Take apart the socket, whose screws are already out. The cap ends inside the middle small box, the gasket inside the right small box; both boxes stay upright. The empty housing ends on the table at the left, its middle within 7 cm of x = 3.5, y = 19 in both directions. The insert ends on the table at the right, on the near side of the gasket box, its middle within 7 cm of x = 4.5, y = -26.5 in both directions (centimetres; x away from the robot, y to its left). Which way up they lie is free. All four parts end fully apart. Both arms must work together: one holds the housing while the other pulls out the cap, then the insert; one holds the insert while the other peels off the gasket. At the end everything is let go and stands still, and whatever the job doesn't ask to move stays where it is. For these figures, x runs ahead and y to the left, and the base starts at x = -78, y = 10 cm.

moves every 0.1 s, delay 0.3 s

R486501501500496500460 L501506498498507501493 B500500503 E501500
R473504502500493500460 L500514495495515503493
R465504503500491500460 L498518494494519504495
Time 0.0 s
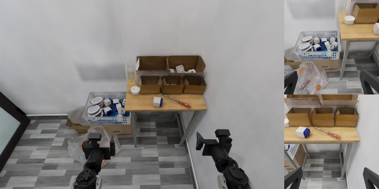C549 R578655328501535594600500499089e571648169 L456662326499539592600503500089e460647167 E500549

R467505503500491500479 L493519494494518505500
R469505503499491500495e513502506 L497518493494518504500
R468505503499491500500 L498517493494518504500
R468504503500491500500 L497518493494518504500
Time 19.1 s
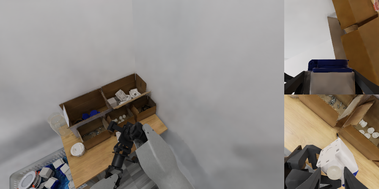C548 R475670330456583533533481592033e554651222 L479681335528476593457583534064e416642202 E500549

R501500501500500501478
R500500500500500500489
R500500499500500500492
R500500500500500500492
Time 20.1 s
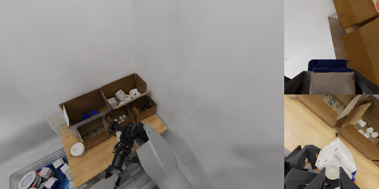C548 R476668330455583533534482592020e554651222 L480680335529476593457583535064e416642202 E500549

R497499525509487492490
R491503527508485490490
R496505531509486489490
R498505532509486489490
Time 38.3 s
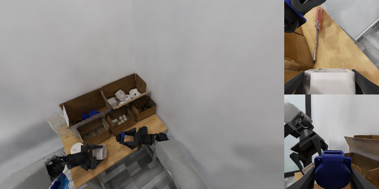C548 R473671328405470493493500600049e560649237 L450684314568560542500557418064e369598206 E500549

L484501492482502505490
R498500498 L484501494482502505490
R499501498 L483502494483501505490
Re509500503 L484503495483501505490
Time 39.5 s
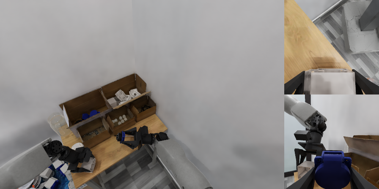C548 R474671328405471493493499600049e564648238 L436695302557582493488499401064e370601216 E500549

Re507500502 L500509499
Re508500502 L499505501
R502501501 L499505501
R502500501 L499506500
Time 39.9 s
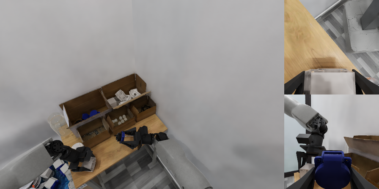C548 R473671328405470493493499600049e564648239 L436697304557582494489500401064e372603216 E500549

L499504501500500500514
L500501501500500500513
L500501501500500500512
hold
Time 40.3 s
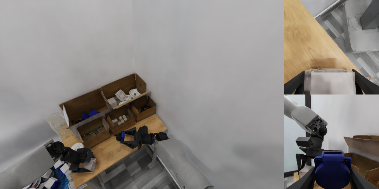C548 R474671329405471493493499600049e566648239 L436699303557582493489500401064e372604216 E500549

hold
hold
hold
hold
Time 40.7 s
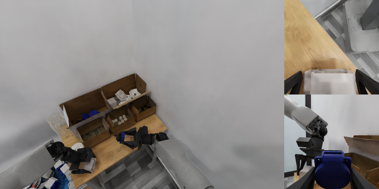C548 R474671328405471493493499600049e566648239 L436699304557582493489500401075e372604216 E500549

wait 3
L490486501
L481473502
L483462507500499496500
L486459514500497493500
L505469517500497488500
L520479517500497485500
L522490511499497488500
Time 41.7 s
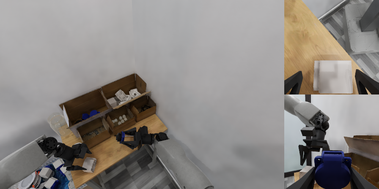C548 R474671328405471493493499600049e566648239 L431688306560579494490500400075e369599216 E500549

L523488514500497488500
L523483519500496485500
L518485518500497488500
L519485519501497488483
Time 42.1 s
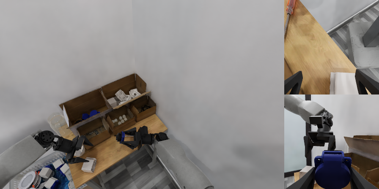C548 R474671328405471493493499600049e566648239 L439680312575566496494500400075e371602218 E500549

L523482519500496485483
L520486515500497488491
L522487516500497488500
L525484519500497486500
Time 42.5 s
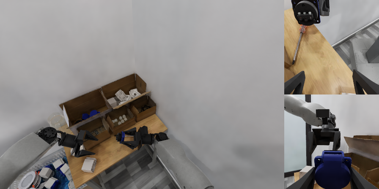C548 R474671328405471493493499600049e566648239 L446673320586551500500501400058e375608220 E500549

L520486518501497488500
L525492512501498491500e518520504
L526497508500498494500e518519503
L525499507499498495500
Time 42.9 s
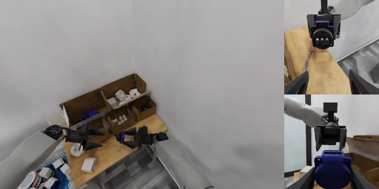C548 R474671328405471493493499600049e566648239 L454668326593536504504501400057e381615223 E500549

L518500504499499496500
L514501502
L512502503
L510502503
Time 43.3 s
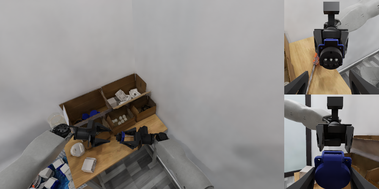C548 R474671328405471493493499600049e566648239 L462667329595530506506501400057e386620224 E500549

L509502502
L508502501
L508502500
L508502501
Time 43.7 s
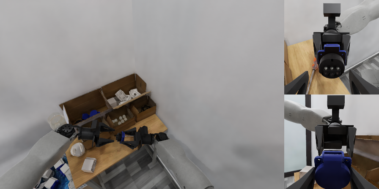C548 R473671328405471493493499600049e566648239 L466667330596529506506501400057e389622225 E500549

L507501501
L505500501
L502501500
hold
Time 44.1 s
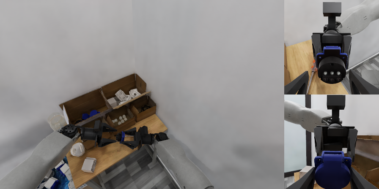C548 R473671328405471493493499600049e566648239 L469668330596529506506501400057e390623225 E500549

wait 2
L504502499
L506503499
L507504498
L507504498
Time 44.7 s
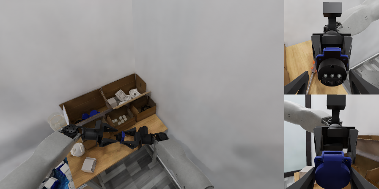C548 R473671328405471493493499600049e566648239 L470669330596529506506501400058e390624225 E500549

L507503498
L507503498
L505502498
L502502498
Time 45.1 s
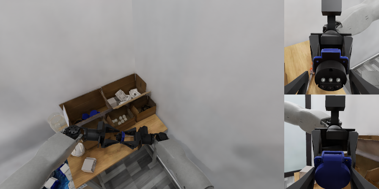C548 R473671328405471493493499600049e566648239 L472670329595529506506501400058e391625225 E500549

hold
hold
hold
R500499500
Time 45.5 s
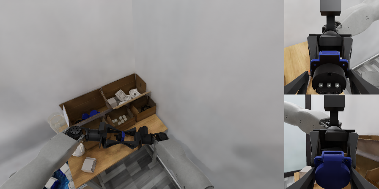C548 R474671329405471493493499600049e566648239 L474671329596529506506501400058e392625225 E500549

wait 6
R500499500
hold
hold
hold
hold
hold
R499499500
hold
hold
hold
hold
L500500500501499500484
L500500500501499500484
L500500500500500500490
L500500502500500500493
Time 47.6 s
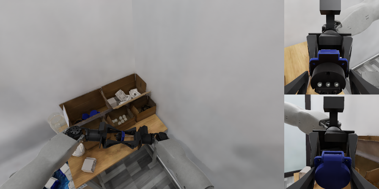C548 R474671329405471494494499600049e566648239 L474671329596529506506501400053e392625225 E500549

L500499502500500500493
L500499501500500500493
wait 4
L500500500500500500514
L500500500500500500510
L501500499500500500506
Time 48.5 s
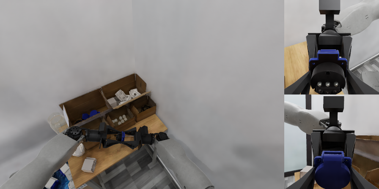C548 R474671328405471493493499600049e566648239 L474671329596529506506501400049e392625225 E500549

R501501497
R501501498
hold
hold
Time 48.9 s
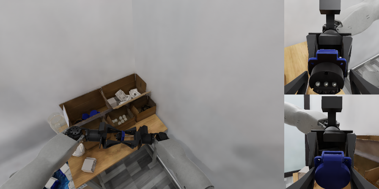C548 R473671329405471494494499600049e566648239 L474671329595529507507501400059e392625225 E500549

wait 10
R500501500
hold
hold
hold
hold
L500500500500500500483
L500500500500500500483
L500500501500500500491
hold
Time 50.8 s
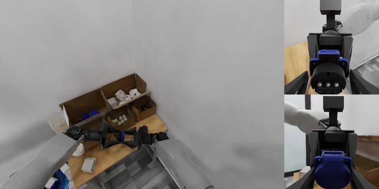C548 R474671329405471494494499600049e566648239 L474671329595529507507501400051e392625225 E500549

L500500500500500500495
L500500499500500500495
L500500500500500500505
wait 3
R502501500 L497500499
R504501500 L495499499
R507502501 L492498500
R511503501 L491497500
R515505501 L488497499
R520507503 L486496499
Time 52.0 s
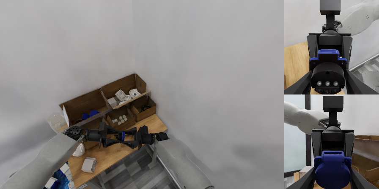C548 R474671329405470493493499600049e566648239 L474671329595529507507501400047e392625225 E500549

R527510507498505495490 L487494502502501504500
R532511511496510492490 L489492504504504508500
R529511510495513489490 L496493508505505511500
R522512508494514488490 L502493512506505512500
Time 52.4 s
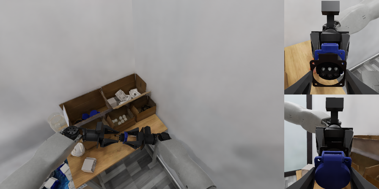C548 R479672330404472495495500600049e570649238 L469670329595530507506501400047e390623225 E500549

R516509506494513488490 L505494513507505512500
R514506506494513489490 L506496511507506512500
R515506507494513489490 L505496512506506512500
R517506508494513489490 L505495513506505511500
